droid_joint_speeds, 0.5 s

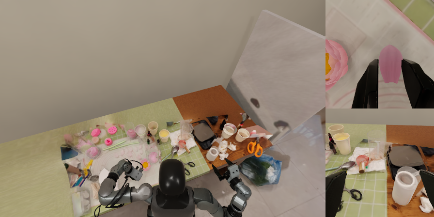R joints 10 -40 -90 -42 53 72 69, 176 -268 236, 87 42 -24, 43 -90 -2, 82. L joints -110 119 -124 -19 -15 -30 -67, 126 226 51, -16 -36 -92, -88 48 -3, 26. Camera -110 37 1085, 62 3 -78, 4 -100 -1

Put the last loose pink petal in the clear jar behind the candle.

[0.00, 0.00, 0.00, 0.00, 0.00, 0.00, 0.00, 0.00, 0.17, -0.05, 0.36, -0.05, -0.19, 0.11, -0.09, 0.77]
